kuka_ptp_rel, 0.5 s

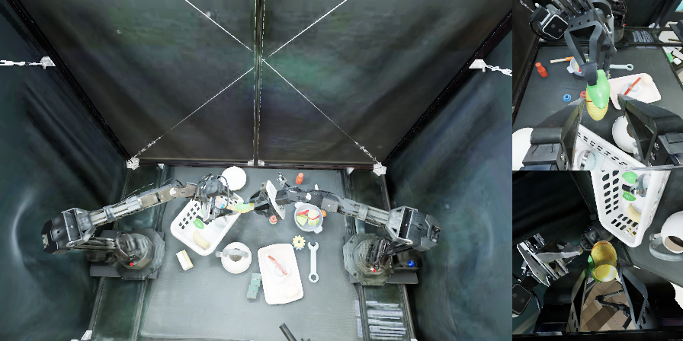R joints -24 -6 19 51 26 57, 123 20 283, 1 87 -49, -44 -44 -78, 35. L joints 29 -20 29 -51 33 57, 119 67 297, -2 -88 -47, -100 -1 6, 43. Camera -228 1 1248, 45 0 -89, 2 -100 1

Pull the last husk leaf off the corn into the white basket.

R: GRIP(0.0)
L: PTP_REL {A1 -1.15, A2 2.03, A3 -0.78, A4 -0.43, A5 -1.64, A6 0.76}
L: GRIP(42.7)
